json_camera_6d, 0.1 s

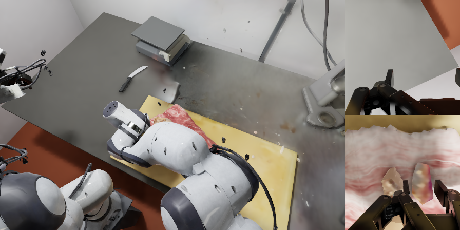R -129 135 953, 28 46 84, -83 -33 45, 42. L -603 -92 721, -19 20 96, -87 42 -26, 88. Camera 988, 0 -48 -88
{"right": {"position": [-0.129, 0.135, 0.953], "rotation": [-0.492, 0.821, -0.290, -0.826, -0.334, 0.455], "gripper": 0.042}, "left": {"position": [-0.603, -0.092, 0.721], "rotation": [0.456, 0.885, -0.098, -0.870, 0.420, -0.259], "gripper": 0.088}}

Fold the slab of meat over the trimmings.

{"right": {"position": [-0.133, 0.116, 0.917], "rotation": [-0.491, 0.821, -0.291, -0.826, -0.333, 0.455], "gripper": 0.042}, "left": {"position": [-0.603, -0.092, 0.721], "rotation": [0.456, 0.885, -0.098, -0.870, 0.419, -0.259], "gripper": 0.088}}
